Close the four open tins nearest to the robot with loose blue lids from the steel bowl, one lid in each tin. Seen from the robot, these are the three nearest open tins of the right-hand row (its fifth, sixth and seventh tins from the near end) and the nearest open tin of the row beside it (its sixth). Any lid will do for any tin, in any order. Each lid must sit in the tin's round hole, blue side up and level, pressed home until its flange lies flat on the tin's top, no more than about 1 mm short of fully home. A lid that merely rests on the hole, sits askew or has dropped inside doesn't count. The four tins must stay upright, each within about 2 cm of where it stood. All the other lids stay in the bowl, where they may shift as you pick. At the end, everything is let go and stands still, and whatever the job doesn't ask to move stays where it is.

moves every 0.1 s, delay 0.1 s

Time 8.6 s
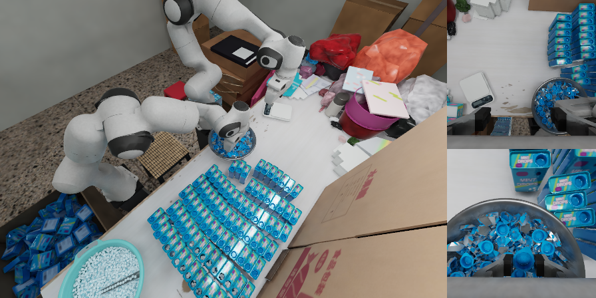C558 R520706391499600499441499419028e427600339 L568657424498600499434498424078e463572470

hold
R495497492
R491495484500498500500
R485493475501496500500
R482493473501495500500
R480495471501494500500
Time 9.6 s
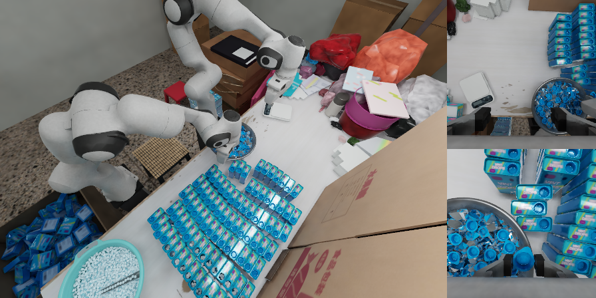C558 R508702372500600499454499411028e416589331 L568657424498600499434498424078e463572470

R482499471500491500500
R481500472500490500500
R481500472501490500500
R481500472501490500500
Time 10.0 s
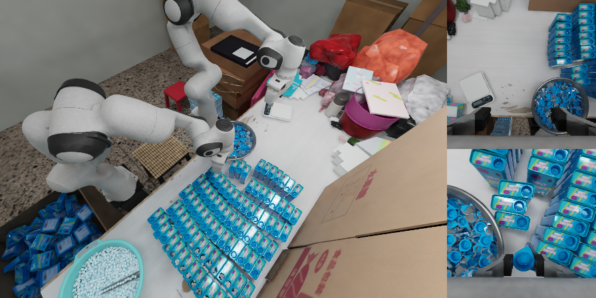C558 R501702360500600499467498406028e409584328 L568657424498600499434498424078e463572470

R482500471501490500500
R482500472500490500500
R482500472501490499500
R482499472501490499500
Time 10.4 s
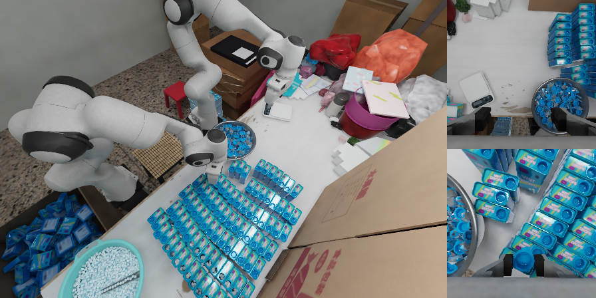C558 R493702348500600499481499402028e402580326 L568657424498600499434498424078e463572470

R481499472501491500500
R482500472500491500500
R482500472500490500500
R482500471500490500500
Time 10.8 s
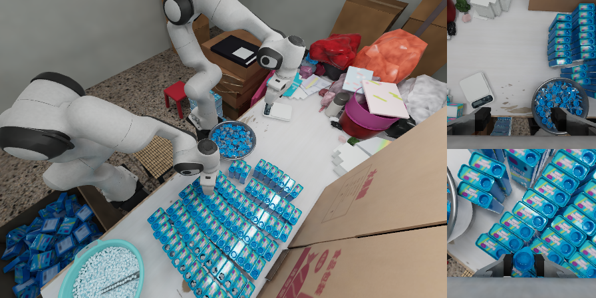C558 R485703335500600499495499400028e396577325 L568657424498600499434498424078e463572470

R482499471501490500500
R483499472501490499500
R482500472501490499500
R482500472500490500500
